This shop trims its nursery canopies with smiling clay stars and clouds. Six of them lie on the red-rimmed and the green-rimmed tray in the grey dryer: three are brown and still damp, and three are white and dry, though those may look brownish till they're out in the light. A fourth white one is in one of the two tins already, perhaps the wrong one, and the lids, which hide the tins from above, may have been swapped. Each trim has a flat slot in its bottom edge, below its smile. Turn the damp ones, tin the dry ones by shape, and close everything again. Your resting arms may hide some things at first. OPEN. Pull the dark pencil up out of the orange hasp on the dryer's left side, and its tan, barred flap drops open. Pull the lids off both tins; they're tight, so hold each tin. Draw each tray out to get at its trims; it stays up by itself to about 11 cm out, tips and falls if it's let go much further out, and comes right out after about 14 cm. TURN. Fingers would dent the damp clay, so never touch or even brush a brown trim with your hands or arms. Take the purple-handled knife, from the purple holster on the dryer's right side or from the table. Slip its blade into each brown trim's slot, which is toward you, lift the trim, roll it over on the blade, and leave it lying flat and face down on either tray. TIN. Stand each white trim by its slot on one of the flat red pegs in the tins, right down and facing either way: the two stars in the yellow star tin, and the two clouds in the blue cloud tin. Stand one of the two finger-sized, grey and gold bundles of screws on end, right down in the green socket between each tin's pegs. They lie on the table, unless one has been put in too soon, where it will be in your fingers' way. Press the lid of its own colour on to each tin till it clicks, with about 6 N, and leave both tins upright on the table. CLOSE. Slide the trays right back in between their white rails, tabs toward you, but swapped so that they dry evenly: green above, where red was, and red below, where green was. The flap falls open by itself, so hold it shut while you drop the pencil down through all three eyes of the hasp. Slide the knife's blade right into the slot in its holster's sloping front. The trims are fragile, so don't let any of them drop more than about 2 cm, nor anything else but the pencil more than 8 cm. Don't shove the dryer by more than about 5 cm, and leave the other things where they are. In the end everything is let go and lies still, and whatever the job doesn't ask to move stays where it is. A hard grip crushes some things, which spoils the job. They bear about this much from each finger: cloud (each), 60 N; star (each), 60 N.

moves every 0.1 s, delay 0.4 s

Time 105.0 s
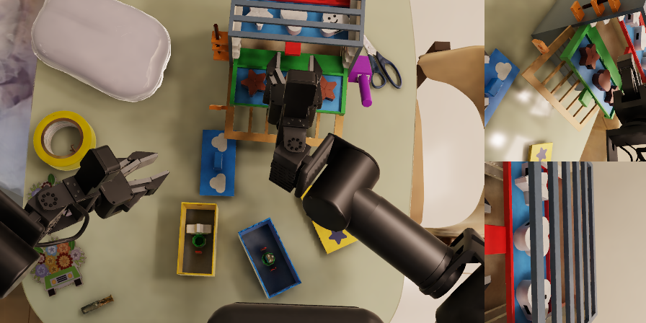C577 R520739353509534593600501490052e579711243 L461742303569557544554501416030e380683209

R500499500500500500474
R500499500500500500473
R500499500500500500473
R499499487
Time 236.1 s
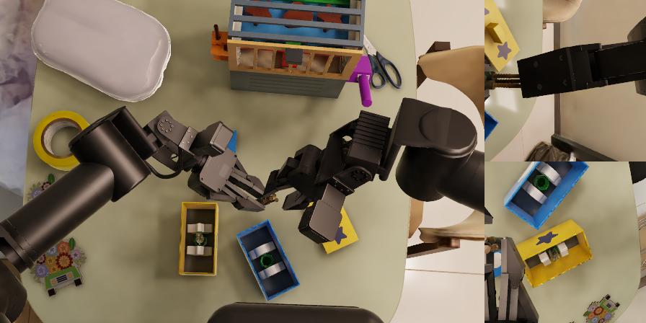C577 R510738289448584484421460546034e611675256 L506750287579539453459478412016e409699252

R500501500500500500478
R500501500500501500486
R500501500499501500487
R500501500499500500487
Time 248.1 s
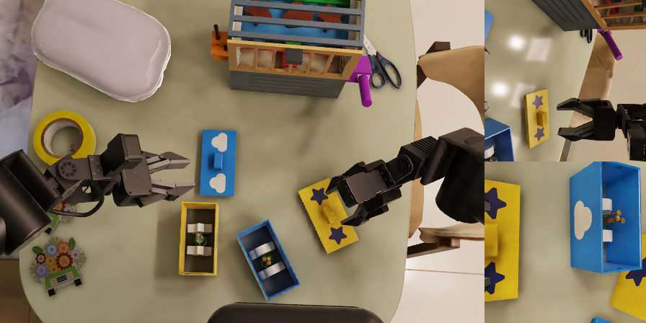C577 R542774290450584477458500591056e615685244 L473744299583554515523491403036e380676230

hold
hold
hold
hold
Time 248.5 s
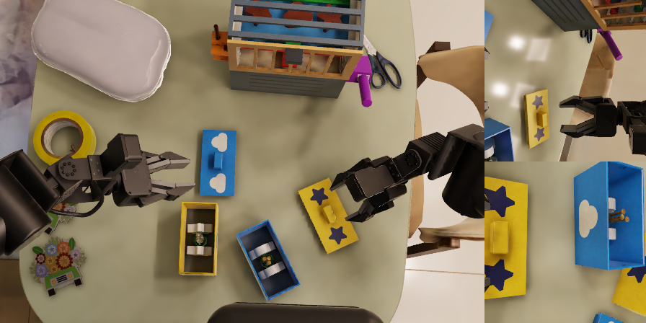C577 R544775291448582476458499591056e614685244 L473744299583554515523491403036e380676230

R495509496500501500500 L492500502501494501500
R491518492 L483499505503487503500
R489524487 L478500503503486504500
R489524486499501499500 L479500501502486504500
R493514491500501500460 L479500502502486504500
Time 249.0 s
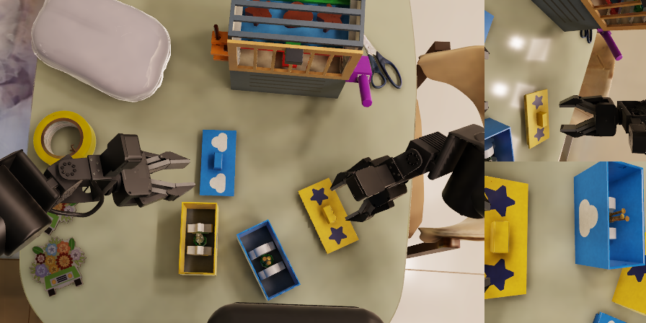C577 R544775292448582477458499591056e614687244 L473744300583554517525491404036e379675229

R497505495500500500460 L479500502503486503500
R500486499500500500460 L487501500502492502500
R500471499500500500467 L496503496
R500470502500500500467 L501501498
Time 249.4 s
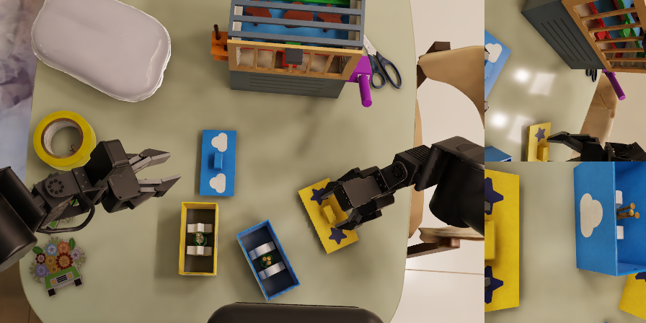C577 R540783288448582478460499592050e612690243 L465743302574556536545497411036e376668226

R493470501501501500467
R487467499501502501490 L499502499
R485468498501502501490 L499502499
R481474498501504500490
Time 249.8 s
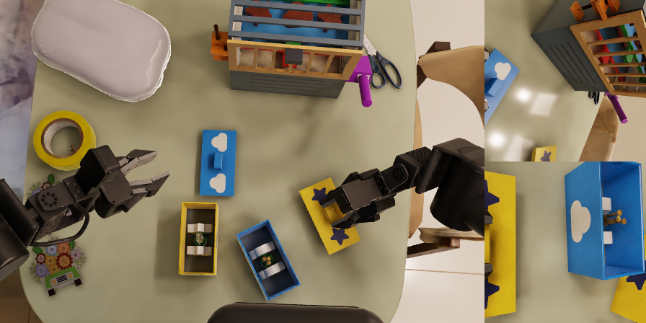C577 R540778287448582477460500592034e614688242 L461742303569557544554500416036e375663224

R473476496500505501490e500502498
R470476494500504502490e498505499
R467484492500505501490
R463491492500506501490
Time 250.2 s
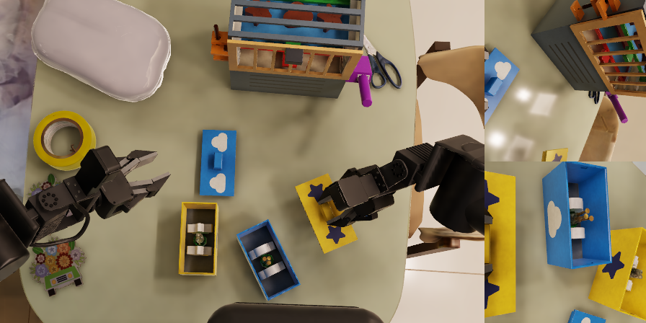C577 R535767286448583479463500593034e617684241 L461743303569557544554500416036e375663224

R462494491500505501490
R463496491500505501490
R462497491500506501490
R462497491500506501490
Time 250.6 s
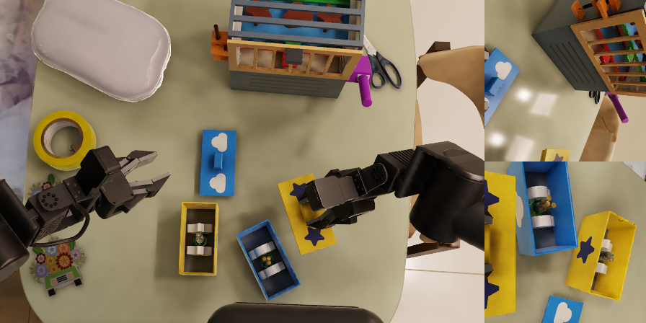C577 R524760285446583484472500596034e616686242 L461743303569557544554500416036e375663224

R462497490500505501490
R461497490500506501490
R462497490500506502490e473523501
R462497490500505502490e471523499
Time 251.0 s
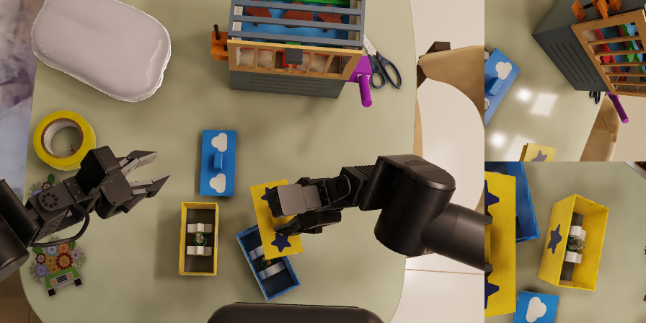C577 R510759282445583490481500598034e609691245 L461743303569557544554500416036e375663224

R462499491500506501490
R462497491500506501490
R476497494499503501490
R482499495499503501490
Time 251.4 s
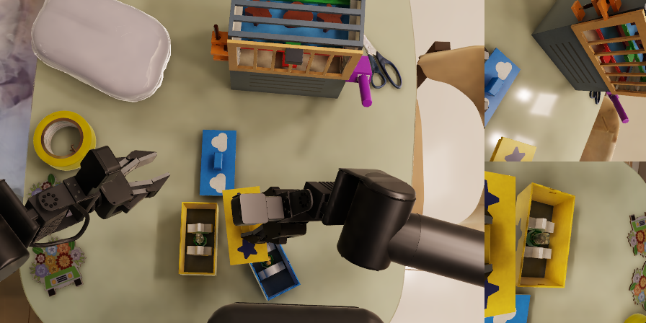C577 R496759279444583495490499599034e599698247 L461743303569557544554500416036e375663224

R483501498500504500490
R480499494500503501490
R484499497500503501490
R488500498
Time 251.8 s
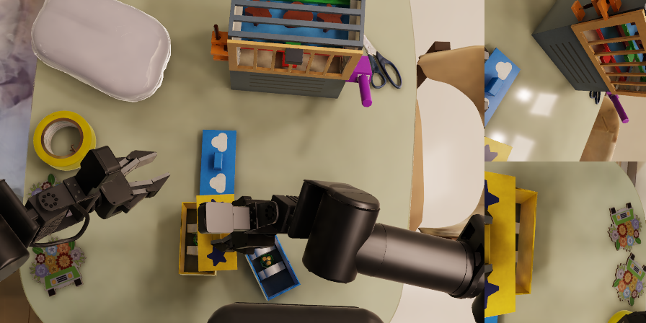C577 R484759277443582499497499600034e589705247 L461743303569557544554500416036e375663224

R493500499
R497503500
R498506500500501500490
R497507499
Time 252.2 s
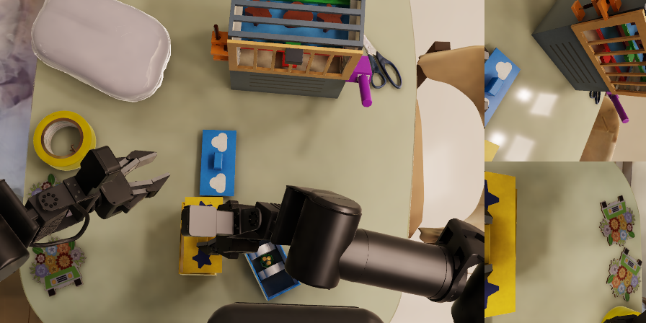C577 R478759275443582501501499600034e583708246 L461743303569557544554500416036e375663224

R496507498
R497508499
R498505499
R499502499
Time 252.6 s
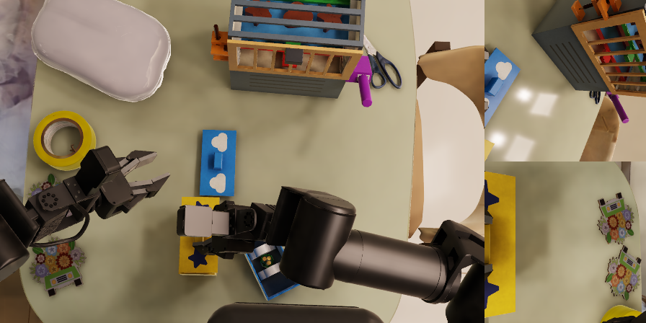C577 R476760275443582502502499600034e581709245 L461743303569557544554500416036e375663224

hold
hold
hold
hold
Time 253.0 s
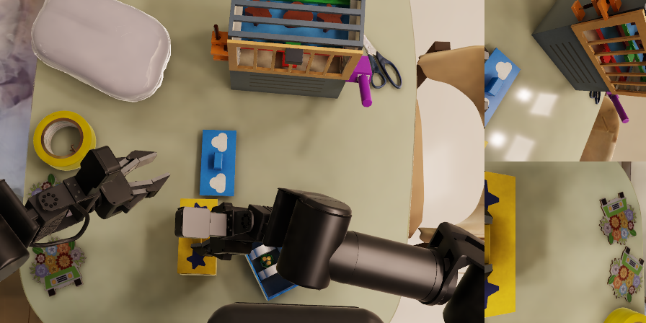C577 R476762275443582502502499600034e581709245 L461743303569557544554500416036e375663224

R500505501502501505490
R499508501505501509490
R505510500503501505490
R505506498
R503501498
R504501496
R504500496
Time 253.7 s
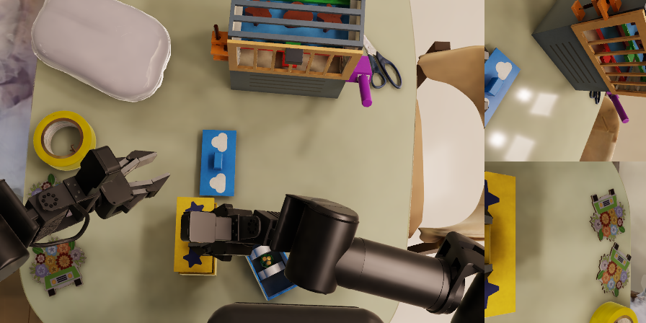C577 R475764276437577506503495600034e584711241 L461743303569557544554500416036e375663224

R502502498498500497490
R499503500496500494490
R497503501495500494490
R497504502496500495490
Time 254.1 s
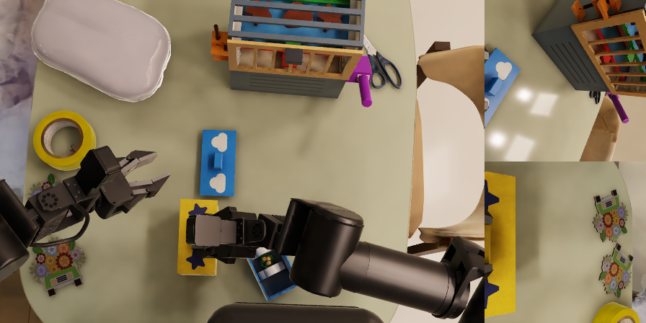C577 R476765275436577506503495600034e585711240 L461743303569557544554500416036e375663224

R499503501498500497490
hold
R502501500
R502501500
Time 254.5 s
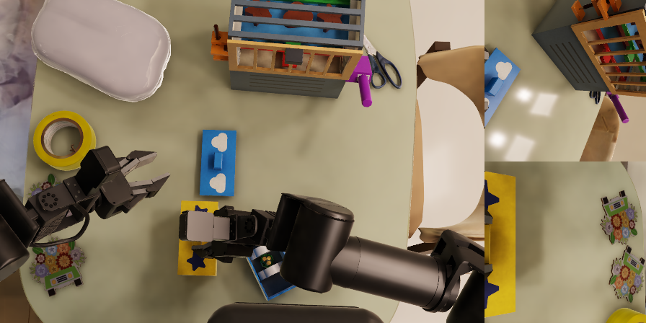C577 R475766275441581502503499600034e582711242 L461743303569557544554500416036e375663224

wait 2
R501504500
R501507501
R501506501
R500505501
R499506501
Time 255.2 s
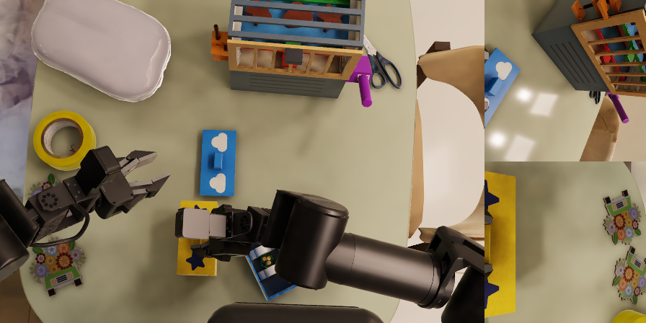C577 R475766275443582501503500600034e580710244 L461743303569557544554500416036e375663224

R500506500
R501505500
R503505501
R503504501
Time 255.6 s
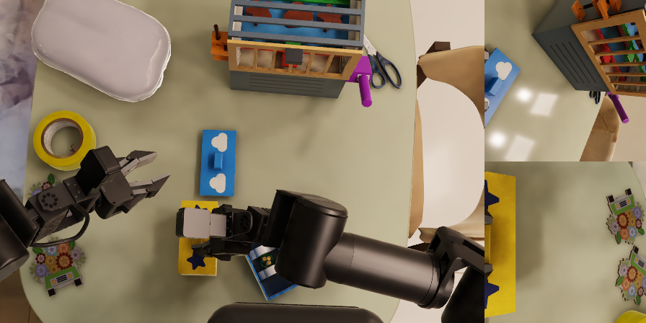C577 R475768275443582501503500600034e580710244 L461743303569557544554500416036e375663224

R503502501
R503502501500501499523
R503502501500501499523
R502501501500501499520
R500500501500500500507
R498499500
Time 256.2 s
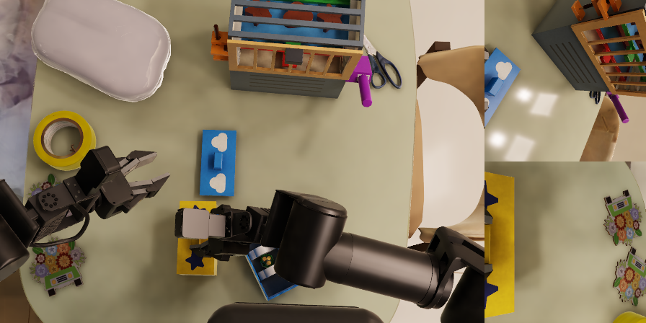C577 R475768275442582501502500600034e580710243 L461743303569557544554500416036e375663224

R498498500
hold
hold
hold
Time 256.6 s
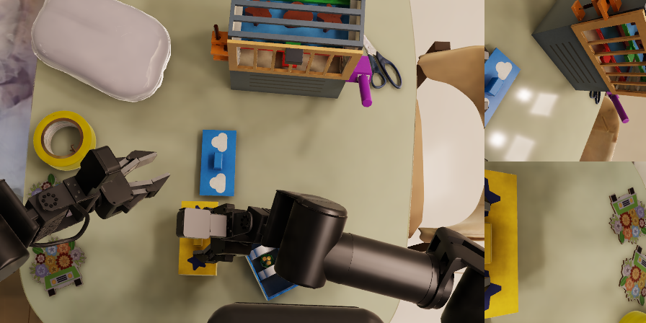C577 R476769275443582501503501600055e580711243 L461743303569557544554500416036e375663224

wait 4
R506486501 L506510504499506503520
R512473500 L512521508498512506520
R512473502 L513515513499509505514
R520482506501503502500 L514514515500509505500
R529486508502506503500 L515519514500513506500
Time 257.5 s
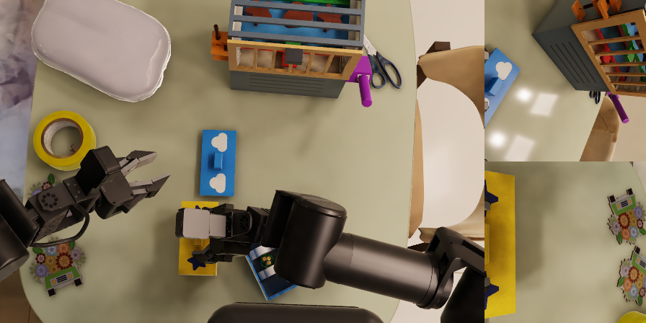C577 R476768275443582501503501600056e580710243 L461744302569558542552500414039e375665225

R527492507501506502500 L515515512499510504500
R526494506500505503500 L514513512499508504500
R531494508501507504500 L513515512500510505500
R538496510501509504500 L515517512499510505500
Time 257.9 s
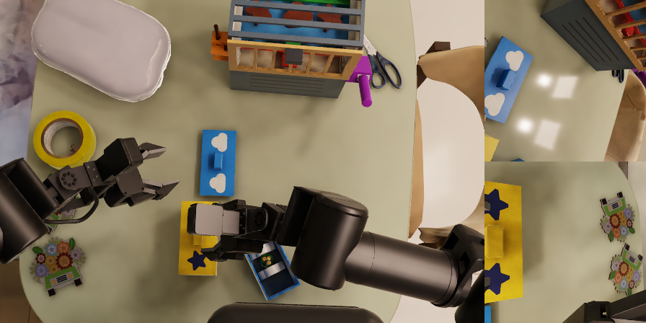C577 R482759276442581503505499600056e586708243 L465753305569566529537502407056e379675229

R536495509501508504500 L514517512499510505500
R537495510501508503500 L515517512499511505500
R534495509501507503500 L514516511499510505500
R523498505501505502500 L511508509500506503500
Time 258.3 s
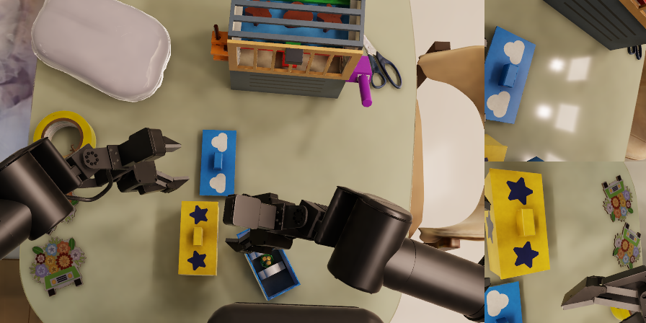C577 R493755280438578510514498599056e597707236 L469761308567572518523502403056e386684236

R518499504500504502500 L509506507500505502500
R516498503500504502500 L507508506500506502500
R518499504501504501500 L509507506500506502500
R514499502500503502500 L508505505500504502500
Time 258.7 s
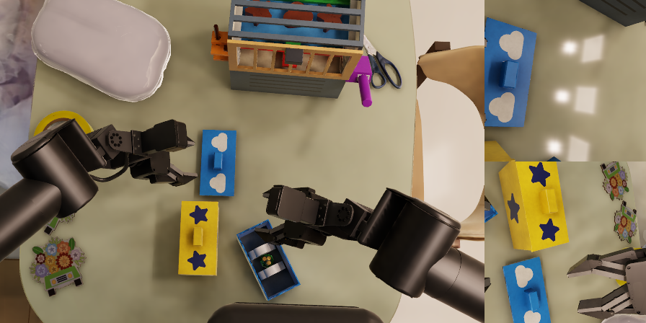C577 R506753284436575518524497597056e608704227 L473768311563578507509501400056e393690244

R512499502500503501500 L507503505500503501500
R511500502 L505503504500503501500
R508500501500502501500 L504503504500503501500
R508500501 L505502503
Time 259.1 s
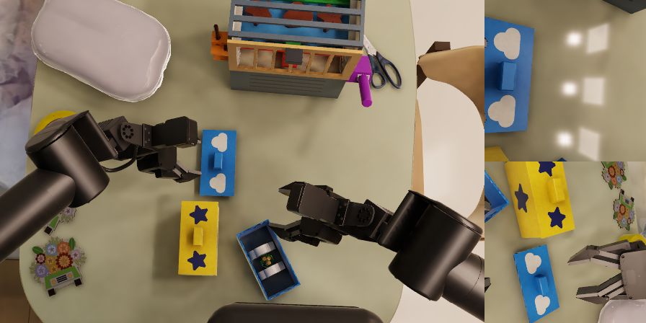C577 R512752285435573522529497596056e612702222 L475772313560580502502501400056e397692247

R508500501500502501500 L505502503500502501500
R508500502 L505502503500503501500
R505501501 L504500503
R503501500 L503499502
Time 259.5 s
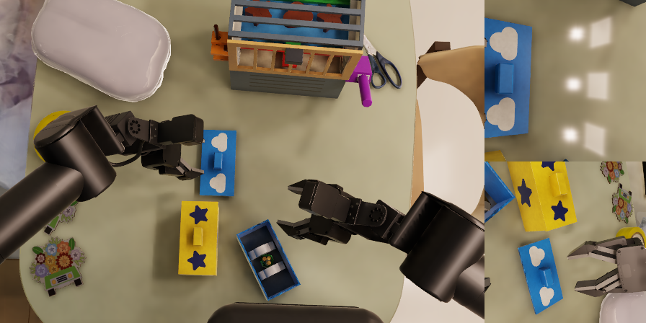C577 R516751286435572524532497595056e614700220 L476774314558581499498500400056e400693250

R502501499 L502499501
R502502499 L502499501
L502499501
hold
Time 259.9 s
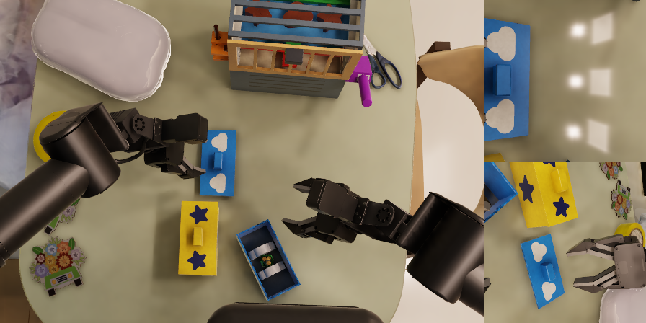C577 R518750287434571526533496594056e616699219 L477775315557582497496499400056e402694251

hold
hold
hold
hold
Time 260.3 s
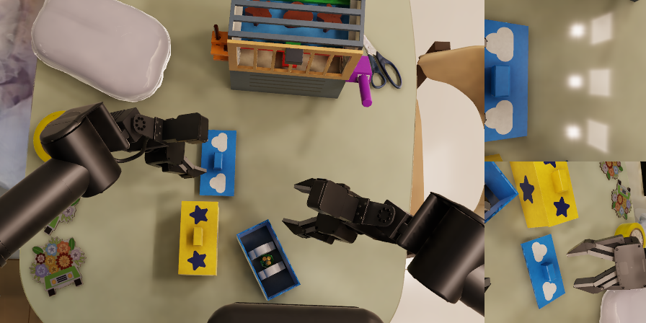C577 R518751287434571526533497594056e616699218 L478775315558582497496500400056e402694252

hold
R514497504501503502500 L505506500
R528494509501507504500 L509513499
R535496511501508503500 L511515498
R534496510501508503500 L511516497
R535495510501508503500 L512517498
R534496510502507503500 L511516497
R534495510502507503500 L506510498500500500460
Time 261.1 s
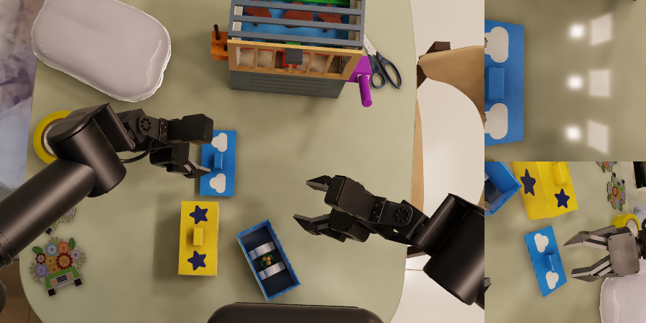C577 R525749289433568530538497592056e620695214 L480777315558582498495500400056e404695252

R536496509501508503500 L502504498500500500460
R534496509501508502500 L500502499500500500460
R534496509501508503500e507486486 L500488499500500500467
R535495510501508504500e506486486 L500475499500500500467
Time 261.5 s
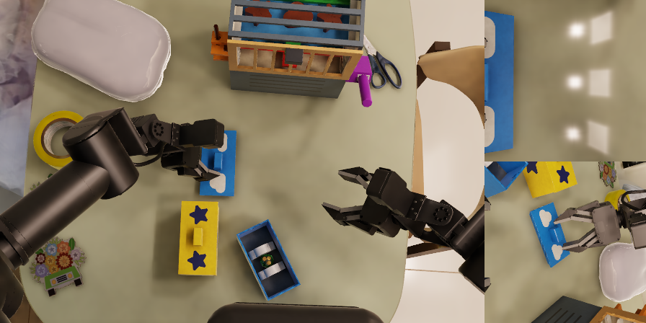C577 R537746293433563538548498588056e626688208 L484783315558582497495500400051e408698253

R534497508501507503500 L500469501500500499467
R520499504500504501500 L500467499501498500490
R507501501 L501465495
L503466494500499499490
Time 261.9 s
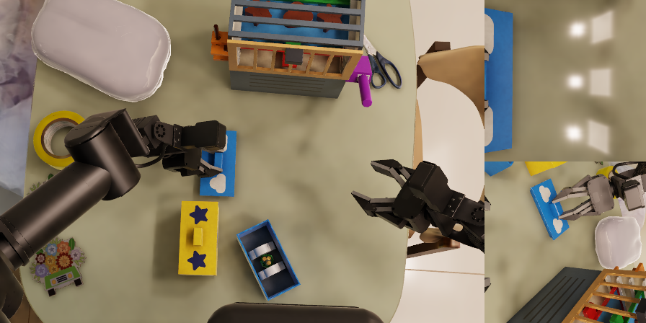C577 R550743297434559547557499582056e630681203 L484781314557582497495500400034e407697253

L504467493500498499490
L505466489500496500490
L506465488501497500490
L508470482501496500490
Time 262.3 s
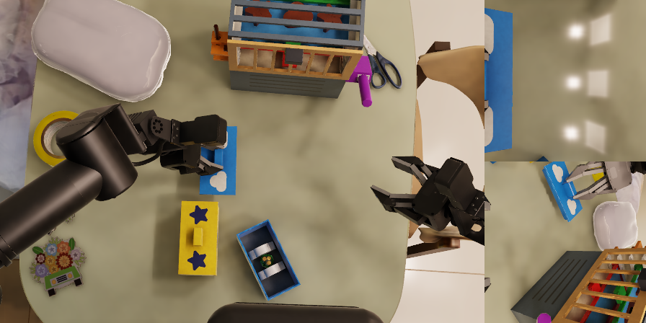C577 R557743299435557550561500579056e631678201 L485768313557582498497500400034e402693252

L511475477501493500490e493503488
L512480473500494499490e496507487
L515489468499493499490
L515496466499492499490
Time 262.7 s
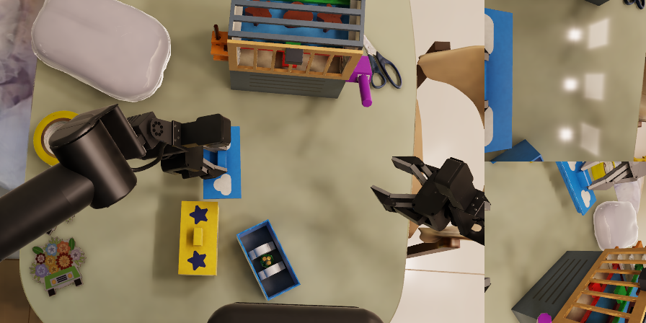C577 R557743299435557550561500579056e631678201 L487756308557582501502500400034e398690250

L517498464499493499490
L516500464499492499490
L518500464499492499490
L518500463499493499490
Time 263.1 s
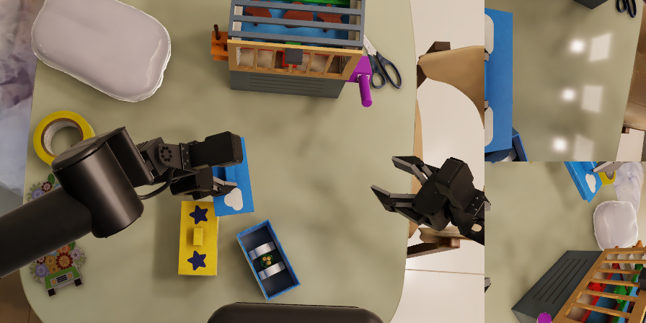C577 R557743299435557550561500579056e631678201 L492749298556582509513501401034e397692246

L518502464499493499490
L518504463498492498490
L518505463498492498490
L515512468498493499490
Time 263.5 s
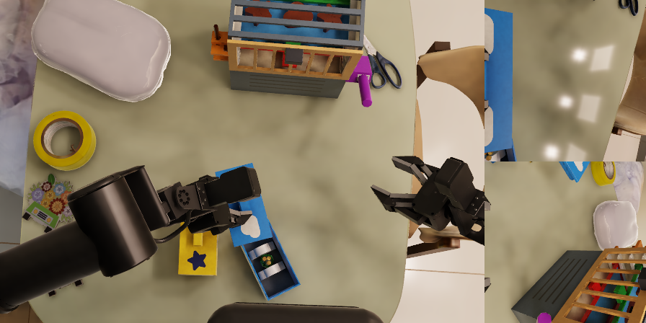C577 R557743299435557550561500579056e631678201 L498749286555582516525502403034e401701239

L512517474498495499490
L509518478498496499490e502504484
L507515482499497500490e499502489
L503513488
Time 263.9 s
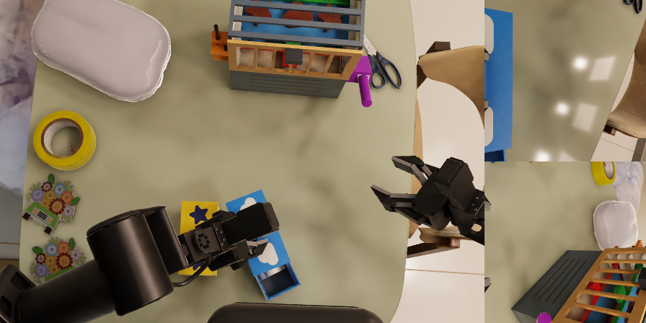C577 R557743299435557550561500579056e631678201 L504751274553582522536502407034e408711229

L502511491499499500490
L501510495
L500510497
L499509497
